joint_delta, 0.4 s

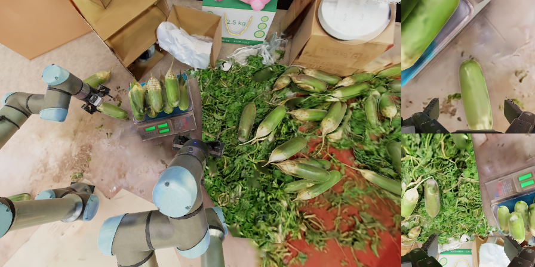R joints -72 -53 -112 -78 80 18, 368 -366 429, 48 -1 -88, 2 100 0, 87. L joints -88 -96 -110 -64 90 -64, 504 182 168, 1 1 -100, -92 40 0, 88. Camera 278 -426 1029, 17 11 -98, 16 -98 -8

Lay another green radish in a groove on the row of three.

R500500500500500500501 L545454435603497434500
